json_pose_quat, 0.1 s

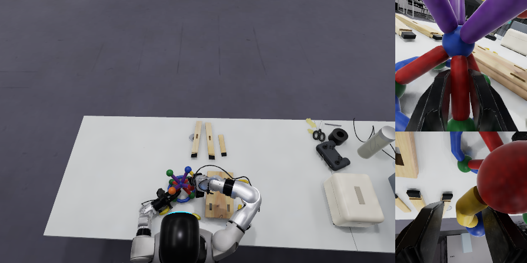R 308 -37 136, 46 20 -86, -19 97 12, 36. L 279 44 52, 57 -82 0, -78 -54 33, 17. Camera -103 -45 1184, 54 -1 -84, -1 -100 0
{"right": {"position": [0.308, -0.037, 0.136], "rotation": [0.247, -0.076, 0.962, 0.083], "gripper": 0.036}, "left": {"position": [0.279, 0.044, 0.052], "rotation": [0.428, 0.671, -0.220, 0.564], "gripper": 0.017}}

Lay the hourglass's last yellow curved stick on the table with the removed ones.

{"right": {"position": [0.311, -0.034, 0.140], "rotation": [0.255, -0.076, 0.960, 0.089], "gripper": 0.037}, "left": {"rotation": [0.428, 0.672, -0.220, 0.564], "gripper": 0.000}}
